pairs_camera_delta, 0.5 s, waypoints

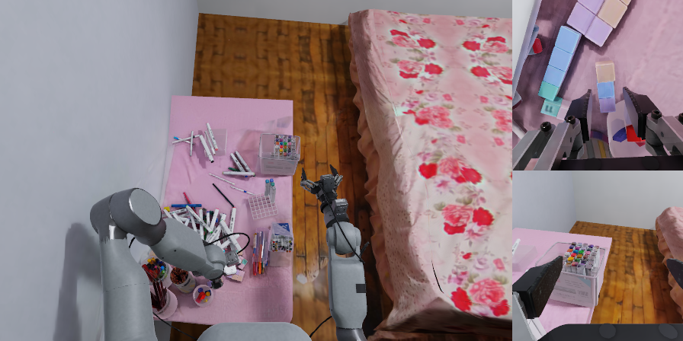R 217 -15 1205, -13 -72 68, 99 -13 6, 100. L -155 415 1257, -8 50 86, 34 83 -44, 31. Camera 1336, 0 -47 -88

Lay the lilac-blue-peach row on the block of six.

L: position x=-1 y=+6 z=+13 rotation rx=+0.2 ry=+0.0 rz=+0.1 grip=+1
